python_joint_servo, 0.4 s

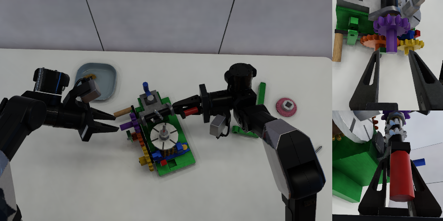R joints 20 127 -81 -23 78 -94, 388 -20 132, -16 98 -9, 34 15 93, 23. L joints -12 107 -93 52 -48 34, 329 151 162, 9 -80 -59, -84 -37 38, 38. Camera 71 4 894, 38 1 -93, 3 -100 0
right.servo_j([0.345, 2.210, -1.416, -0.401, 1.369, -1.637])
right.gripper.move(0.023)
left.servo_j([-0.207, 1.859, -1.627, 0.908, -0.834, 0.599])
left.gripper.move(0.038)

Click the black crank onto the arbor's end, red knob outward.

right.gripper.move(0.000)
left.servo_j([-0.147, 1.924, -1.816, 1.122, -0.881, 0.678])
left.gripper.move(0.039)
